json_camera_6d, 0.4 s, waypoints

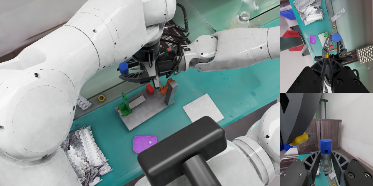R -48 -60 846, -97 23 -7, -24 -91 35, 24. L 16 -75 775, 2 36 93, -24 -91 35, 9. Camera 1071, 0 -36 -93
{"right": {"position": [-0.048, -0.060, 0.846], "rotation": [-0.020, -0.358, -0.933, -0.237, -0.905, 0.352], "gripper": 0.024}, "left": {"position": [0.016, -0.075, 0.775], "rotation": [-0.972, 0.228, -0.065, -0.236, -0.906, 0.350], "gripper": 0.009}}

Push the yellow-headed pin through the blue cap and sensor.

{"right": {"position": [-0.048, -0.060, 0.846], "rotation": [-0.020, -0.358, -0.933, -0.239, -0.905, 0.352], "gripper": 0.000}, "left": {"position": [0.012, -0.086, 0.792], "rotation": [-0.955, 0.289, -0.068, -0.294, -0.890, 0.348], "gripper": 0.000}}
